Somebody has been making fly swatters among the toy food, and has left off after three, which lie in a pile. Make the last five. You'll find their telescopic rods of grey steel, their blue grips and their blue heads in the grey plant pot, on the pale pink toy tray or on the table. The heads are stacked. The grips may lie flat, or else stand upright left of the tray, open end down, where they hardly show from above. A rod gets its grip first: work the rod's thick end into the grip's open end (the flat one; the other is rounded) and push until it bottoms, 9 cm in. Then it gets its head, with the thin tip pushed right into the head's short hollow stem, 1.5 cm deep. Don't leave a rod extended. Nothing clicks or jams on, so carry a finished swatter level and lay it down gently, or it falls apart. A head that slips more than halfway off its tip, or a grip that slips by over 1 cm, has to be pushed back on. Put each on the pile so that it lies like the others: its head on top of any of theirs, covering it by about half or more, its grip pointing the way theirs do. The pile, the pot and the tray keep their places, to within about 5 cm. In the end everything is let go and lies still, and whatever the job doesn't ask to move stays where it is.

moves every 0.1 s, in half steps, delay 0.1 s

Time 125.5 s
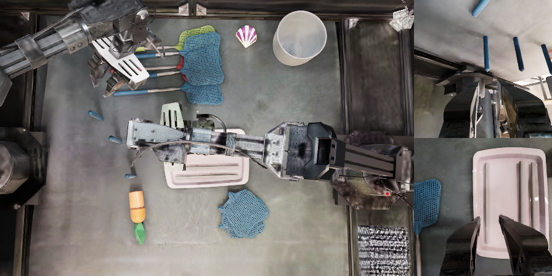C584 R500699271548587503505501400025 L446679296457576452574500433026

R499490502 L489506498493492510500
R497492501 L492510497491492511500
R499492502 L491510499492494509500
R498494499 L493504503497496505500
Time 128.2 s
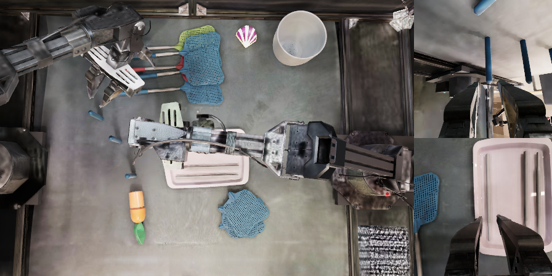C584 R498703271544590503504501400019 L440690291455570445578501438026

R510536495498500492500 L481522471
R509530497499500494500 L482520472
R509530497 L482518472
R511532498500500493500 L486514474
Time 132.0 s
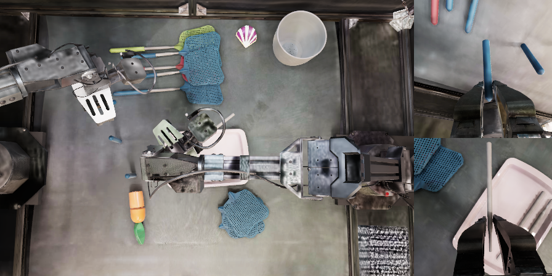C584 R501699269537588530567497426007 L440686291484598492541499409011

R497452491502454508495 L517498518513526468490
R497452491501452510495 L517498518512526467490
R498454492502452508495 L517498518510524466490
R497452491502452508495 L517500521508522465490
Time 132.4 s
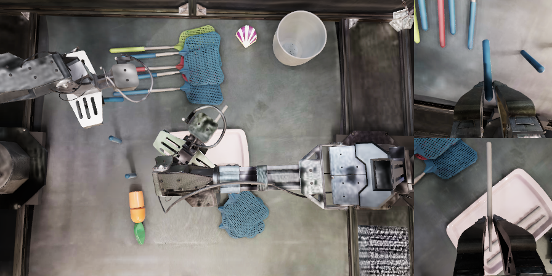C584 R502694268526589538586497448007 L442684292504600501523500403011

R497456491500454507495 L516500523507520464490
R495456490500454507495 L517502521504520464490
R497456491500454507495 L517504521501520465490
R498456489500452507495 L519504522500518464490
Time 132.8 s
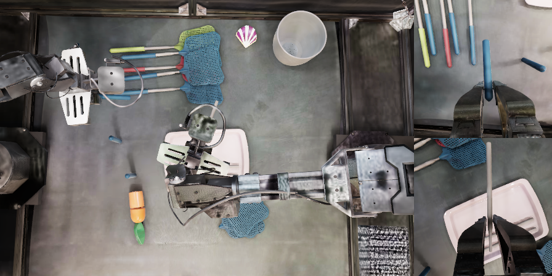C584 R503690266515589543597497474007 L445684294526597502505501400011

R496456488500452507495 L519504522500518464490
R498458489502452508495 L519504519497518465490
R496458488502452508495 L519506519494516465490
R494458487500452507495 L520508518491516466490
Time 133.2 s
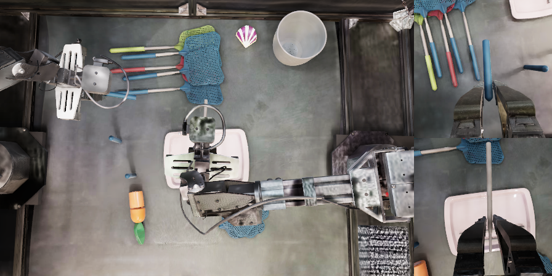C584 R504686264502590544600497503007 L448683296546589496488502401011

R494458487500452507495 L520510518490516465490
R496458488500454507495 L519512515486516467490
R496458488500454507495 L519514515483516467490
R494460487500452507495 L520514510483518467490
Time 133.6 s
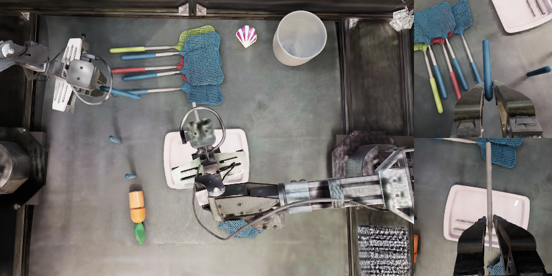C584 R505681263490590541595497531007 L451683298562577484472503404011

R493460486500452507495 L520514510480518468490
R488464490498454506495 L519510508479518467490
R483466494498454506495 L520508510479520467490
R477476502498456506495 L521506511479520467490
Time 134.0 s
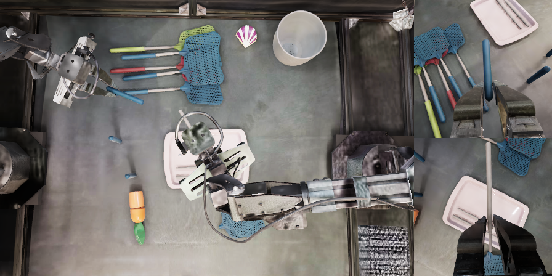C584 R504677260478591535581497558007 L454685297572562467457502410011

R474482511498458506495 L522504510477520469490
R476486515498468506495 L522502507476520470490
R480488516498476506495 L520502506476520470490
R485486509500486507495 L519500503476520470490
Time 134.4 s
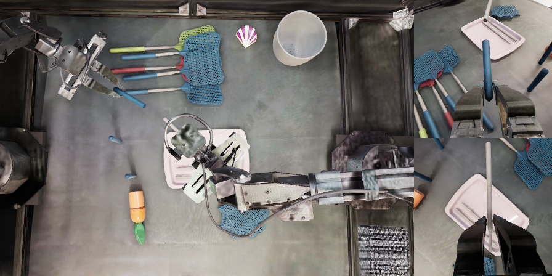C584 R502677261472592528567497575007 L458685296574543449443501418011

R488486507500494507495 L519500500477518473490
R490484505500498507495 L517498499483512482490
R491484503500500507495 L516498498489504491490
R493486507 L516500498493502496490
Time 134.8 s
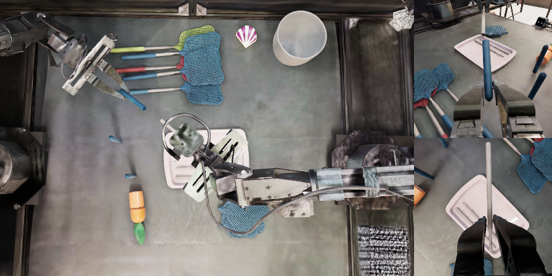C584 R501677261470591528565498576007 L460685295574530439436500423011

R491484506 L517500496495502497490
R492488505 L517502496
R495490504 L517500496
R496492502 L513502499
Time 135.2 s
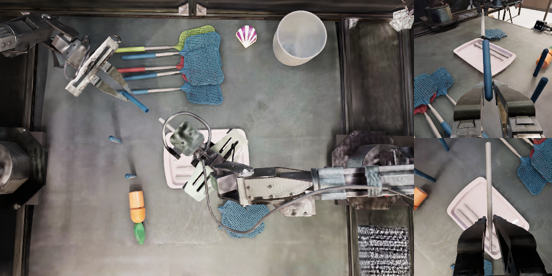C584 R501676262469591528565499576007 L462684293573528438435500424011

R497496501 L508504503
L504502505
R497498501 L504504505
L504504505
L504504505
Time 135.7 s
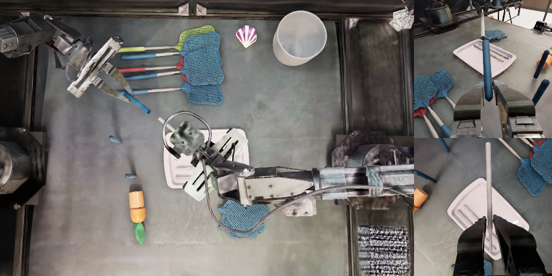C584 R500675262468591528565499576007 L463684293573528438435500424011

L504504505
L502502504
hold
hold
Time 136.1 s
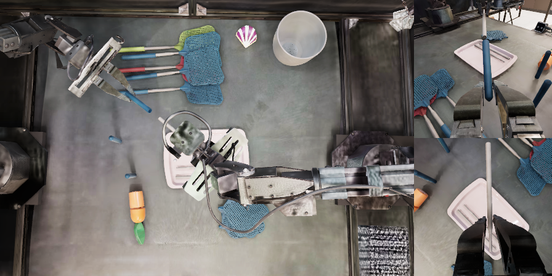C584 R500675262468591528565499576007 L463684293574527438436500423011

hold
L504504498
L509508494
L516512486
L522514481
L518512483
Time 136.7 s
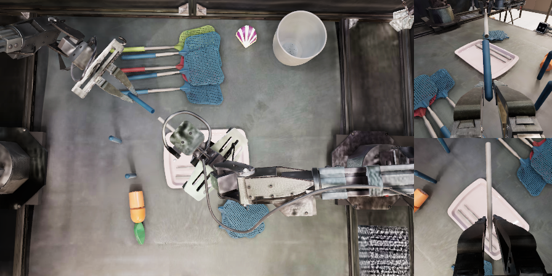C584 R500675262468591528565500576007 L466686292574527438436499423011

L513508484
L511504486
L507504485
L503504488
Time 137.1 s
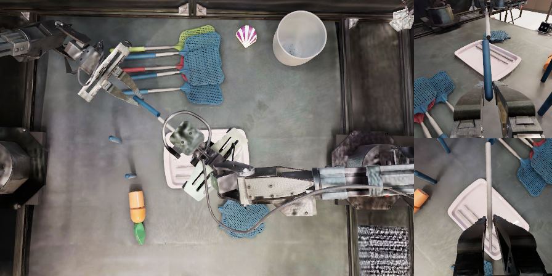C584 R500675262468591528565500576007 L468686291574527438436500423011

L499504490
L497502493
L498502492
L498502492
L499498494
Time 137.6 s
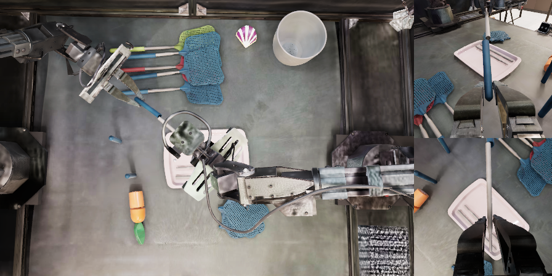C584 R500675262468591528565500576007 L468687290574527438436499423011

L499496497
L499492497
L499490497
L501488498
L501486498
L500486500
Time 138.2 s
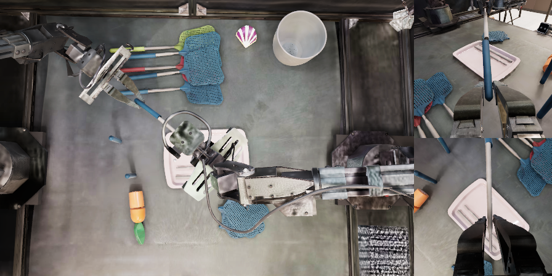C584 R500675262468591528565500576007 L468686290574527438436499423011

L501484498
L501486498
L504486498
L504486498
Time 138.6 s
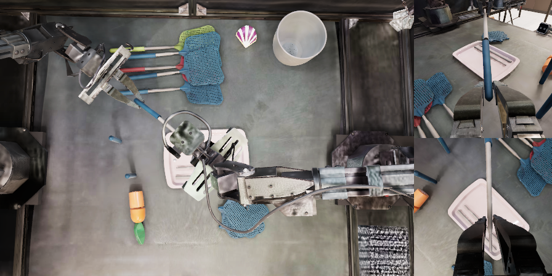C584 R500675262468590528565500576007 L468686289573528438436499423011

L505486496
L505486496
L507484497
L507486497
L505486496
L505486496
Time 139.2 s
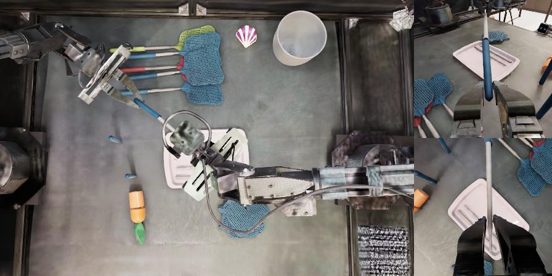C584 R500675262468590528565500576007 L468685289573528438436499423011

L505486496
L505490496
L505494496
L505496496
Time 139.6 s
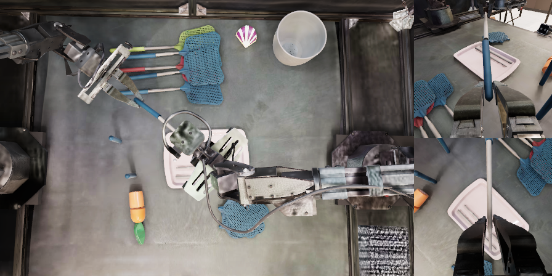C584 R500675262468591528565500576007 L468684290574528439436500423011

L503498495
L503498495
hold
hold
hold
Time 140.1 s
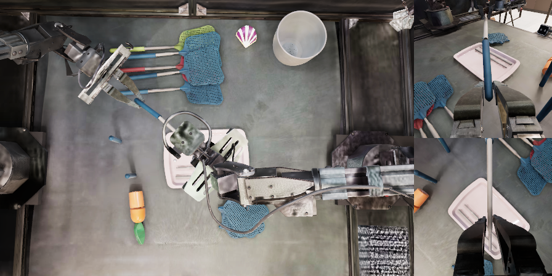C584 R500675262468591528565500576007 L469684289574527438436500423011

hold
L499500502
hold
L495500504
L493500507
L488502511
L486502515
L479504522
L473506528
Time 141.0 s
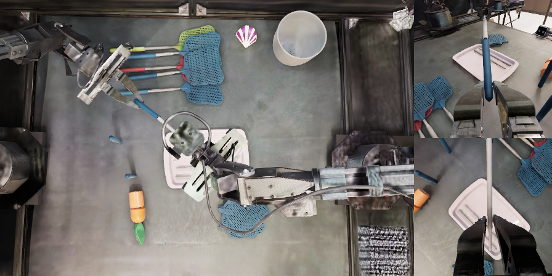C584 R500675262467590528564500576007 L468683289573526437435499424011

L469508533
L470510535
R502502497 L473510537
R502502494 L475512534
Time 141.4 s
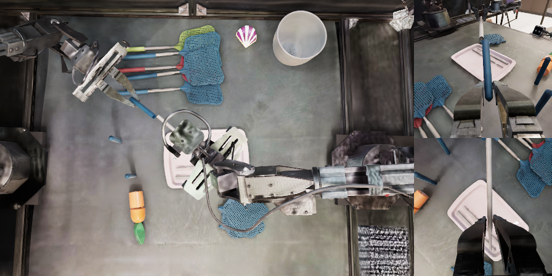C584 R500675263468590528565499576007 L466683290572526436434500425011

R502502494 L481512529
R501500496 L484512525
R501500496 L487512520
R499498494 L490512520
L494512517
L496512514
L493512515
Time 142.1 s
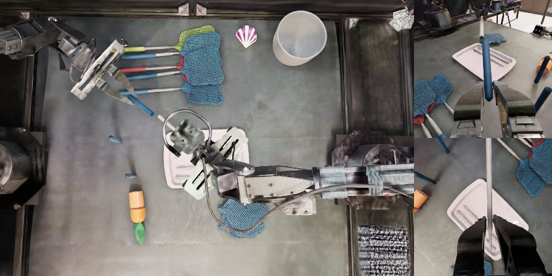C584 R500675263468591528565499576007 L465683291573526437434500425011

L492512516
L489512517
L489512517
L489512517
L490510515
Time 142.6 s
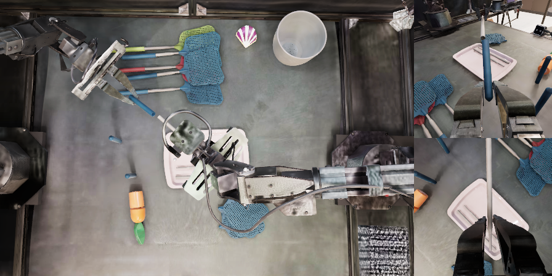C584 R500675262468591528565500576007 L465683291573527437435500424011

L492508512
L495504508
L498504503
hold
